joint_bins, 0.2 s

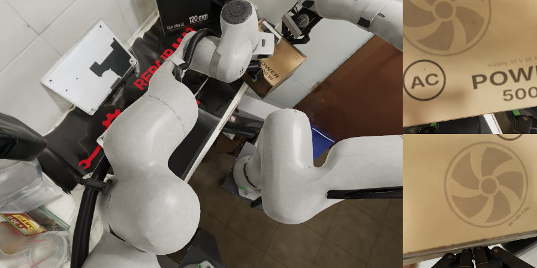R joints 24 -58 -97 -123 -47 115 -119, 140 -717 133, 23 18 -96, 93 -32 17, 1. L joints -33 61 -56 -78 41 129 22, 207 -537 125, -16 -27 -95, -94 34 6, 88. Camera 140 -72 811, 13 -23 -96, -87 -50 0

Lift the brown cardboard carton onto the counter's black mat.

139 128 127 128 129 132 136 3 133 131 128 135 126 124 138 255
